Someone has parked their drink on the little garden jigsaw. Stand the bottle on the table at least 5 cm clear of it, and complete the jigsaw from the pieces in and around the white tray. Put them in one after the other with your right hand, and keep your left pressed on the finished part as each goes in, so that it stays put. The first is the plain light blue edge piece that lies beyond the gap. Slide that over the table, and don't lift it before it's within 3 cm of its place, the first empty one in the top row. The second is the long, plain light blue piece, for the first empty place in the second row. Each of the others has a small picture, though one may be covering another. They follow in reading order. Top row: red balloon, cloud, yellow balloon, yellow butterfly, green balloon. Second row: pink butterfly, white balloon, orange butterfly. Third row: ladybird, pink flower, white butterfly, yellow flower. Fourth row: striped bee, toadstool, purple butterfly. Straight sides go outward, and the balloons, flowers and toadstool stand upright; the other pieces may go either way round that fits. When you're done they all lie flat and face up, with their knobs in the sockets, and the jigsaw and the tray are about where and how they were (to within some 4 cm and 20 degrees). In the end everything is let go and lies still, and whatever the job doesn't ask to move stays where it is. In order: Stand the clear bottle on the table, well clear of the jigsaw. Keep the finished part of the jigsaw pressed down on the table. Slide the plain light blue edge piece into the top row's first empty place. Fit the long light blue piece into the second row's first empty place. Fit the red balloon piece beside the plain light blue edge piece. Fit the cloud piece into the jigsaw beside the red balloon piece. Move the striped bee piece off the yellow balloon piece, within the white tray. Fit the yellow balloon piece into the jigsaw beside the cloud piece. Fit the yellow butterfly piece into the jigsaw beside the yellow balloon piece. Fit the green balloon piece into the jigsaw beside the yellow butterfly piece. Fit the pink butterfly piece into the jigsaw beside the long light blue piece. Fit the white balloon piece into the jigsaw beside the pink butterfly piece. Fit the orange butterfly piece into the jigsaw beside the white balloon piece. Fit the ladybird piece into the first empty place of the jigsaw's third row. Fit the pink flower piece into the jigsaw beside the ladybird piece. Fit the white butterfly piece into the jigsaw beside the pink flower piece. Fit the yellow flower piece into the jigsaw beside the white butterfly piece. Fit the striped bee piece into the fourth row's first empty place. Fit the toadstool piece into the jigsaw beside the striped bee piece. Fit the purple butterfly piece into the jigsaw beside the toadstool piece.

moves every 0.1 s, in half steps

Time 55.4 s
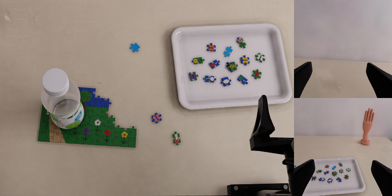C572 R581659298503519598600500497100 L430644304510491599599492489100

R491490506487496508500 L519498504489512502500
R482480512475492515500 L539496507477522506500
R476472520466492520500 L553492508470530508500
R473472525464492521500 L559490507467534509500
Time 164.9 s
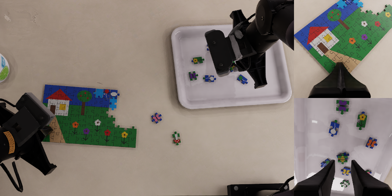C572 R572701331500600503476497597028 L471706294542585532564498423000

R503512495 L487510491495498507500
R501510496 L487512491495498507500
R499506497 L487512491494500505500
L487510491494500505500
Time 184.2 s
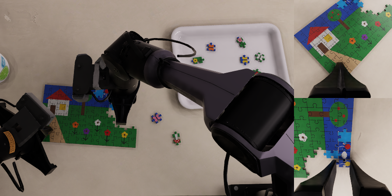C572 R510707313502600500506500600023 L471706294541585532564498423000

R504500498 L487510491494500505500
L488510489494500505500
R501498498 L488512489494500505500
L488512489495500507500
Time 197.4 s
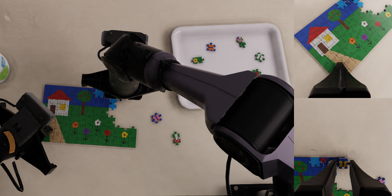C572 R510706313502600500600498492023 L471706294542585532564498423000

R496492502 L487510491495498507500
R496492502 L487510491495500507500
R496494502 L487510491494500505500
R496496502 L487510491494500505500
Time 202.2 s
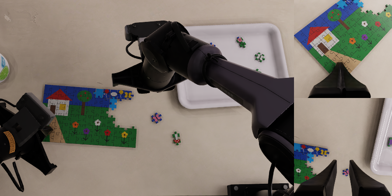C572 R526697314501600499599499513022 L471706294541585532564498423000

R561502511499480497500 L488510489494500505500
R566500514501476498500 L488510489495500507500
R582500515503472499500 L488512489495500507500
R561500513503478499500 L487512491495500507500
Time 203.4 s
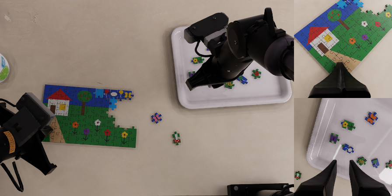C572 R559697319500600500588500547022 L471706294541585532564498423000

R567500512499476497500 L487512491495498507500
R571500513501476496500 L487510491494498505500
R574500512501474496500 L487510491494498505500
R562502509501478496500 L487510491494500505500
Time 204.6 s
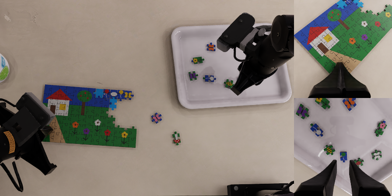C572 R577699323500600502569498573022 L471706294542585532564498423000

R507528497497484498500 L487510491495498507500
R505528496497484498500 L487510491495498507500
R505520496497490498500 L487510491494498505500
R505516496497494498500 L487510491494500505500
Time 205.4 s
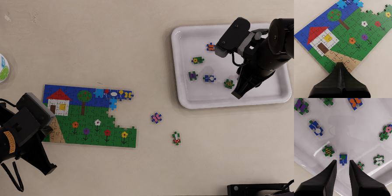C572 R577702323501600502563498577022 L471706294541585532564498423000

R505508496 L487510491494498505500
R503504499 L487510491494500505500
L488510489495500507500
L488510489495500507500
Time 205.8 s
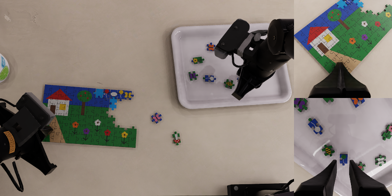C572 R578703322501600501563499578022 L471706294541585532564498423000

L487512491495500507500
L487512491494498505500
L487510491494500505500
R499508502 L488510489494500505500
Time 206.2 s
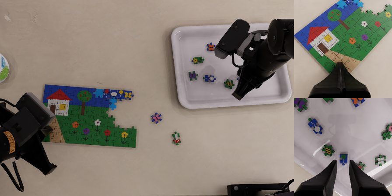C572 R578703322501600501563499578022 L471706294541585532564498423000

R499516502500502500500 L488510489495500507500
R501520503 L488510489495500507500
R500520500 L487510491495500507500
R499518497 L487510491494498505500
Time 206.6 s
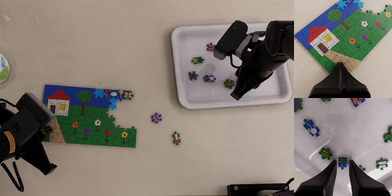C572 R578706323501600501563499578022 L471706294541585532564498423000

R499518497 L487512491494498505500
R499512497 L488512489495500507500
R499506497 L488510489495500507500
R499506497500502500487 L487510491495500507500
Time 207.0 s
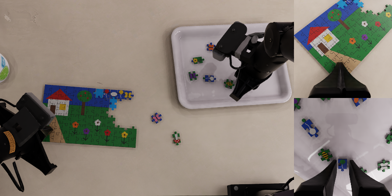C572 R578707323501600501563499578018 L471706294541585532564498423000

R499506497500502500487 L487510491494500505500
R499506497500502500495 L487510491494500505500
R499506497 L488510489494500505500
R499506497 L488510489495500507500
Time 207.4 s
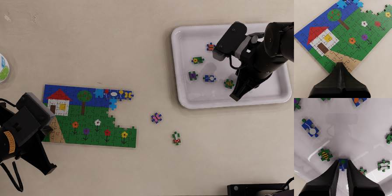C572 R578707323501600501563499578013 L471706294542585532564498423000

R499506497 L488510489495500507500
R499498497500502500504 L487512491495500507500
R499490497 L487512491495498507500
R499472497 L487510491495498507500
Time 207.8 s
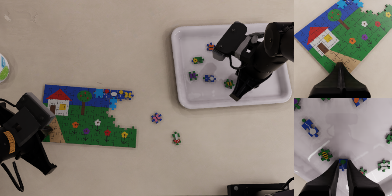C572 R578707323501600501563499578013 L471706294541585532564498423000

R499456497 L487510491494500505500
R481440496500514500500 L487510491494498505500
R462434498502528501500 L488510489494500505500
R437450496502532501500 L487510491495500507500
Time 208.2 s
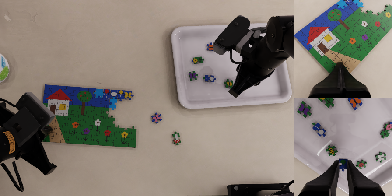C572 R575700322502600500569499572013 L471706294541585532564498423000

R419470490502530501500 L487510491495500507500
R410484489502528504500 L487512491495500507500
R434488493502522504500 L487512491495498507500
R431488494502522504500 L487510491495498507500
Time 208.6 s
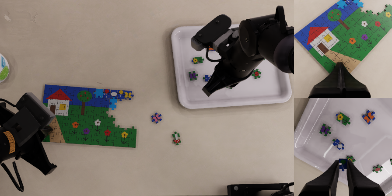C572 R564698320503600499577498563013 L471706294541585532564498423000

R422486492502524504500 L487510491494498505500
R408486489502528504500 L487510491494500505500
R425490492502522504500 L488510489494500505500
R426492490501522503500 L488510489495500507500
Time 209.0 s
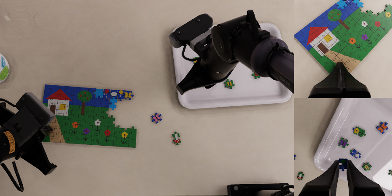C572 R552697319502600501584498554013 L471706294541585532564498423000

R420496489499524504500 L488510489495500507500
R408496485498528503500 L487512491495500507500
R427496486498522503500 L487512491494500505500
R427496486498522503500 L487510491494500505500
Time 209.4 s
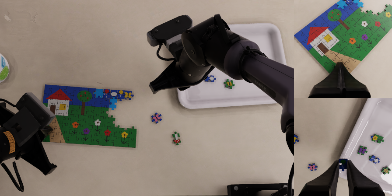C572 R540697317502600501590498544013 L471706294541585532564498423000

R421494484498524503500 L488510489494500505500
R410494482498528503500 L488510489495500507500
R428494484498522503500 L488510489495500507500
R428496484498522503500 L487510491495500507500
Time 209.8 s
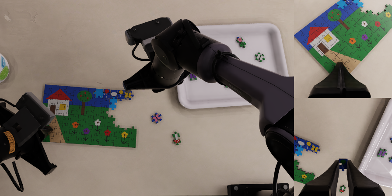C572 R528697315502600501594498534013 L471706294542585532564498423000

R422496482498524503500 L487510491495498507500
R415494482498528503500 L487512491495498507500
R431494484498522503500 L487512491495500507500
R443504485496526502500 L487510491494500505500
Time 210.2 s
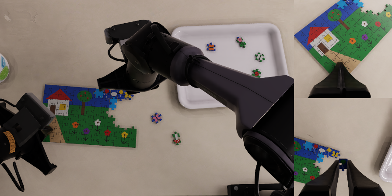C572 R516697314501600501597499523013 L471706294541585532564498423000

R453514487497528501500 L487510491494500505500
R459516486497528501500 L488510489494500505500
R475518490499526502500 L488510489495500507500
R487518494498524503500 L488510489495500507500
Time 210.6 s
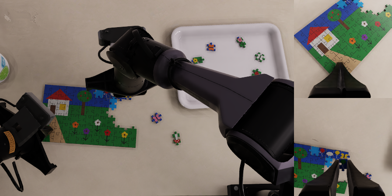C572 R512701312502600500600498509013 L471706294541585532564498423000

R495518497498522503500 L487510491495498507500
R498518496498520503500 L487512491494498505500
R501514496499516502500 L487512491494498505500
R504512498499516502500 L488510489494500505500
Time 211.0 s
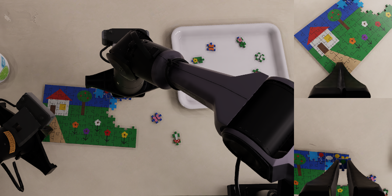C572 R512703312502600500600498501013 L471706294541585532564498423000

R507512497499516502500 L488510489495500507500
R508514498499516502500 L488510489495500507500
R507512497499512502500 L487510491495500507500
R504508498499510502500 L487510491494500505500
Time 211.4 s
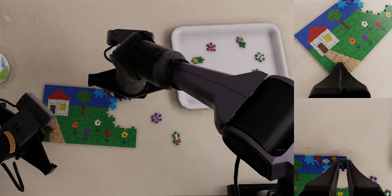C572 R513705313502600500600498495013 L471706294541585532564498423000

R501504496499506502500 L487510491494500505500
R501502496 L488510489494500505500
R501500496 L488512489495500507500
R501500496 L488512489495500507500
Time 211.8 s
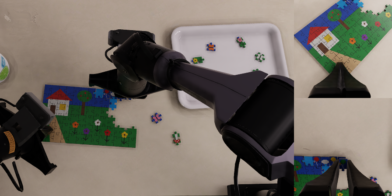C572 R513705313502600500600498494013 L471706294542585532564498423000

L487510491495500507500
L487510491495498507500
L487510491495498507500
L487510491495500507500
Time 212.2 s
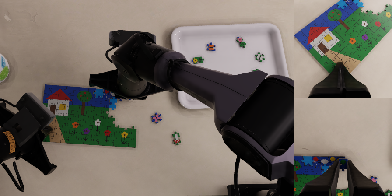C572 R513705312502600500600498493013 L471706294541585532564498423000

L487510491494500505500
L487510491494500505500
L488510489494500505500
L488512489495500507500
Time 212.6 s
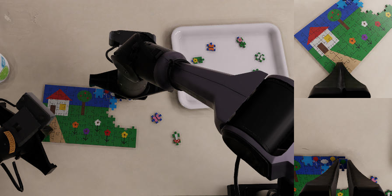C572 R513705312502600500600498493013 L471706294542585532564498423000

L488512489495500507500
R503500499 L487510491495500507500
R508504498 L487510491494498505500
R509504497 L487510491494498505500
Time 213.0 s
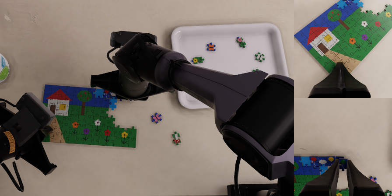C572 R514706312502600499600498492013 L471706294541585532564498423000

R511504498 L488510489495500507500
R511502498 L488510489495500507500
R507502500 L487510491495500507500
L487512491494500505500
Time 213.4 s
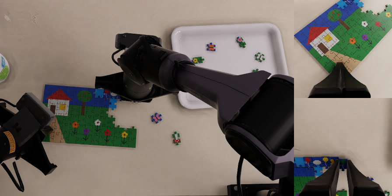C572 R516707311502600499600498491013 L471706294541585532564498423000

L487512491494498505500
L488510489494500505500
L488510489495500507500
L487510491495500507500
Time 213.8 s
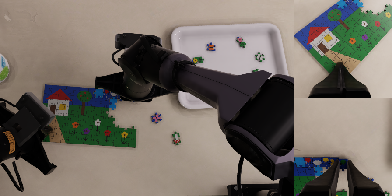C572 R516707312501600500600499492013 L471706294541585532564498423000

L487510491495500507500
L487510491494498505500
L487510491495500507500
L488512489495500507500
L488512489495500507500
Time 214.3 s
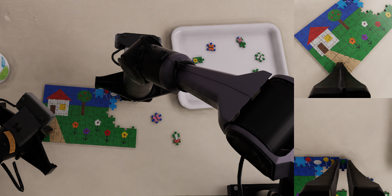C572 R516707312501600500600499492013 L471706294541585532564498423000

L487510491494500505500
L487510491494498505500
L488510489494500505500
L488510489495500507500
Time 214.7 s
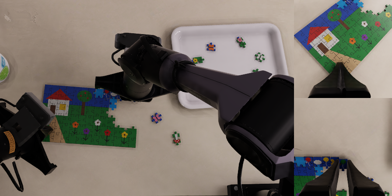C572 R516707312501600500600499492013 L471706294542585532564498423000

L487510491495500507500
R494494501 L487510491495500507500
R488492504 L487510491495498507500
R483490503 L487512491495500507500
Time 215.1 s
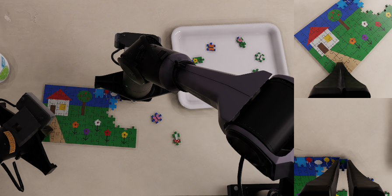C572 R516706312501600500600499492013 L471706294541585532564498423000

R483490503 L487512491495500507500
R488494499 L487510491494500505500
R498500496 L488510489494500505500
R503504495 L488510489494500505500
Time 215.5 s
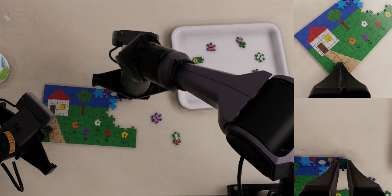C572 R515705313500600501600500493013 L471706294542585532564498423000

R509506494 L488510489495500507500
R513508492 L487510491495498507500
R511506495 L487510491495498507500
R506504499 L487512491494498505500
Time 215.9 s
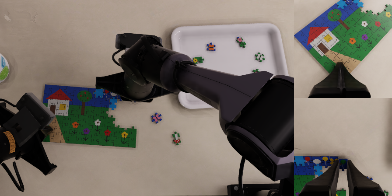C572 R517707311501600500600499492013 L471706294541585532564498423000

L487512491494500505500
L487510491494500505500
L488510489495500507500
L488510489495500507500
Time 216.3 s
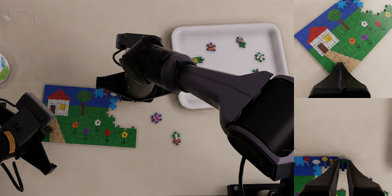C572 R517707311501600500600499492013 L471706294541585532564498423000

L487510491495498507500
L487510491494498505500
L487510491494498505500
L487510491494500505500
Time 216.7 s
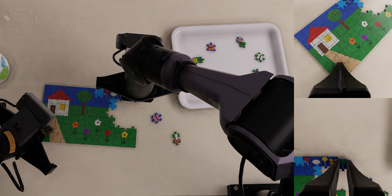C572 R517707312501600500600499492013 L471706294541585532564498423000

L488512489495500507500
L488512489495500507500
L487510491495500507500
L487510491494498505500
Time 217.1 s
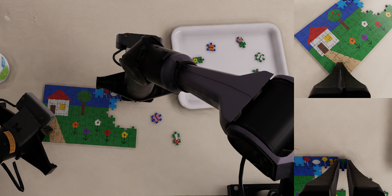C572 R517707312501600500600499492013 L471706294541585532564498423000

L487510491494498505500
R491496503 L488510489494500505500
R485492504 L488510489495500507500
R479490505 L488510489495500507500
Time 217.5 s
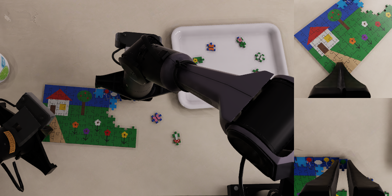C572 R516706312500600501600500492013 L471706294541585532564498423000

R481492504 L487510491495500507500
R488498499 L487512491494500505500
R492502497 L487512491494500505500
R499506494 L488510489494500505500
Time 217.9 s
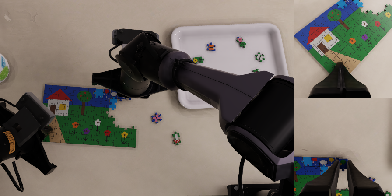C572 R514705313500600501600500493013 L471706294542585532564498423000

R505508493 L488510489495500507500
R507510493 L488510489495500507500
R513514492 L487510491495498507500
R512512494 L487510491495498507500
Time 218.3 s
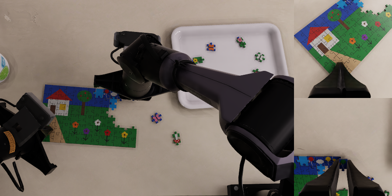C572 R516706312501600500600499493013 L471706294541585532564498423000

R507508497 L487510491494500505500
R503504499 L487512491494500505500
L488512489494500505500
L488510489495500507500
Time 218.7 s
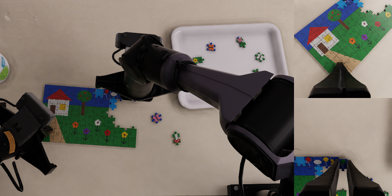C572 R516706312501600500600499492013 L471706294542585532564498423000

L487510491495498507500
L487510491495498507500
L487510491494498505500
L487510491494498505500
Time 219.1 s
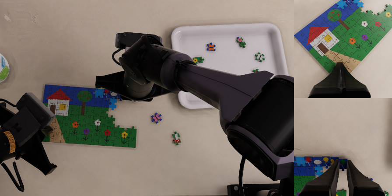C572 R516706312501600500600499492013 L471706294541585532564498423000

L487510491494498505500
L488510489495500507500
L488512489495500507500
L487512491494500505500
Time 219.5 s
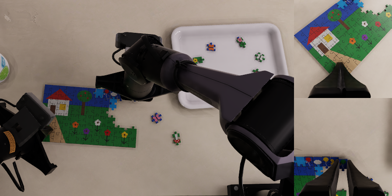C572 R516706312501600500600499492013 L471706294541585532564498423000

L487510491494500505500
L488510489494500505500
L488510489495500507500
L487510491495500507500
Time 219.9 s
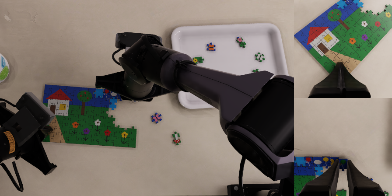C572 R516706312501600500600499492013 L471706294542585532564498423000

R492496502 L487510491495500507500
R486494503 L487510491495498507500
R481492504 L488510489495500507500
R481492504 L487512491495500507500
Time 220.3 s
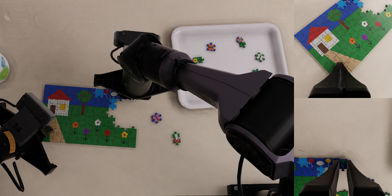C572 R515706313501600500600500493013 L471706294541585532564498423000

R486494500 L487512491494498505500
R491496499 L487510491494498505500
R498500496 L488510489494500505500
R502502494 L488510489494500505500
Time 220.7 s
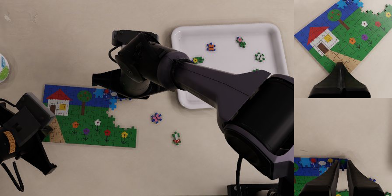C572 R515706313501600500600499493013 L471706294541585532564498423000

R506504495 L488510489494500505500
R512506494 L488510489495500507500
R512506494 L487510491495500507500
R507502497 L487512491495500507500
